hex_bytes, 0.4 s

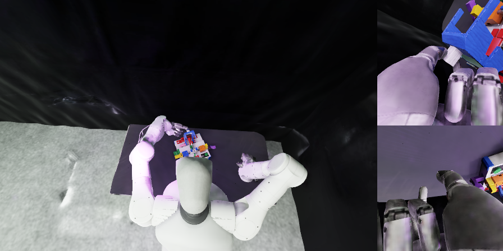R 402 1193 457, -9 98 20, -69 9 -72, 30, tips -40 -75 200, -36 -111 197, -18 -75 99, 1 -78 91, 19 -87 80. L 25 1146 683, 95 20 -25, -12 95 29, 17, tips -41 83 195, -40 109 195, -17 75 101, 3 76 93, 21 82 84. Camera 1324, 2 85 53, 100 -2 0

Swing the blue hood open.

9087EA8178167F48B9A8D800800800800800800800800800800800800800800800800800800800800800DBF800800800800800800800800800800800800800800800
